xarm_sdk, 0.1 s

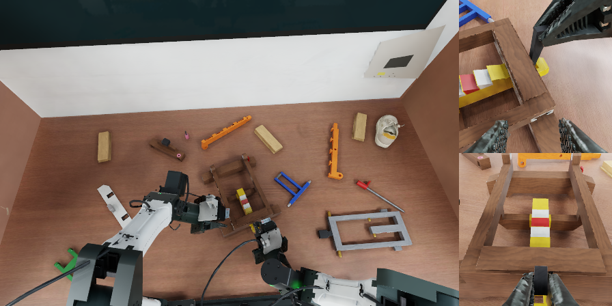R 216 -52 92, 89 28 -36, 30 -95 0, 7. L 243 55 109, -9 -82 -57, -99 11 0, 37. Camera 57 43 865, 48 -3 -88, -7 -100 -1
right.set_servo_cartesian([215.5, -52.3, 92.4, 179.6, -68.7, 17.9])
right.set_gripper_position(67)
left.set_servo_cartesian([243.4, 54.7, 108.7, -179.8, -55.2, -96.4])
left.set_gripper_position(342)

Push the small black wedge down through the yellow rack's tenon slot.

right.set_servo_cartesian([212.7, -53.1, 81.1, 180.3, -66.8, 17.3])
right.set_gripper_position(0)
left.set_gripper_position(348)
